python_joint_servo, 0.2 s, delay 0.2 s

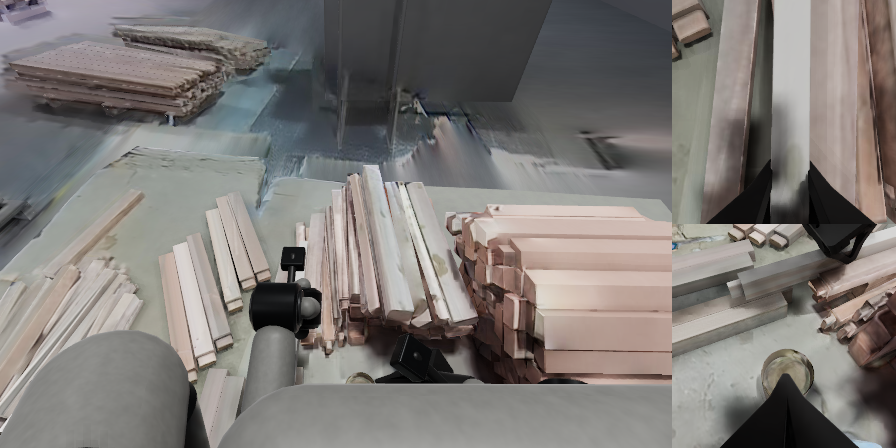R joints -10 76 -76 -138 10 7 6, 243 -15 147, 34 74 -58, 91 -41 1, 0. L joints 34 3 -13 -141 -12 80 1, 408 136 84, 50 0 -87, -2 -100 -1, 18. Torso joints 709. Base. Camera 62 61 681, 70 0 -71, 0 -100 1
right.servo_j([-0.166, 1.328, -1.334, -2.402, 0.178, 0.115, 0.100])
right.gripper.move(0.000)
left.servo_j([0.588, 0.058, -0.229, -2.467, -0.215, 1.391, 0.021])
left.gripper.move(0.018)
torso.move(0.709)
base.move(0.000, 0.000, 0.000)

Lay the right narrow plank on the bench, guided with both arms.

left.gripper.move(0.000)
base.move(-0.013, -0.003, 0.000)
